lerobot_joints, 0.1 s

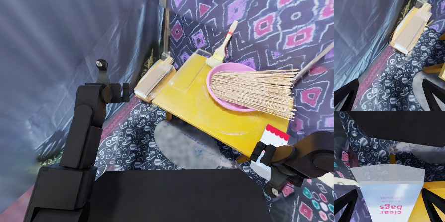R joints -26 64 75 -119 30 66 25, 313 -328 264, 14 -10 -98, 59 81 0, 98. L joints 9 -11 -7 100 9 8 -65, 579 226 342, 66 0 -75, -1 -100 0, 99. Torso joints 300. Base. Camera 218 26 805, 50 -1 -86, -2 -100 0
{"right_j1.pos": -26.3, "right_j2.pos": 64.3, "right_j3.pos": 74.6, "right_j4.pos": -118.5, "right_j5.pos": 29.7, "right_j6.pos": 65.9, "right_j7.pos": 24.7, "right_grip.pos": 98, "left_j1.pos": 8.5, "left_j2.pos": -10.5, "left_j3.pos": -7.2, "left_j4.pos": 99.8, "left_j5.pos": 9.2, "left_j6.pos": 8.3, "left_j7.pos": -65.3, "left_grip.pos": 99, "t1.pos": 300.0, "forward.pos": 0.0, "left.pos": 0.0, "turn_left.pos": 0.0}

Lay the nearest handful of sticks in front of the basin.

{"right_j1.pos": -26.3, "right_j2.pos": 64.3, "right_j3.pos": 74.6, "right_j4.pos": -118.7, "right_j5.pos": 29.0, "right_j6.pos": 67.3, "right_j7.pos": 24.7, "right_grip.pos": 100, "left_j1.pos": 8.5, "left_j2.pos": -10.5, "left_j3.pos": -7.2, "left_j4.pos": 99.8, "left_j5.pos": 9.2, "left_j6.pos": 8.3, "left_j7.pos": -65.3, "left_grip.pos": 100, "t1.pos": 300.0, "forward.pos": 0.1, "left.pos": 0.3, "turn_left.pos": 0.0}
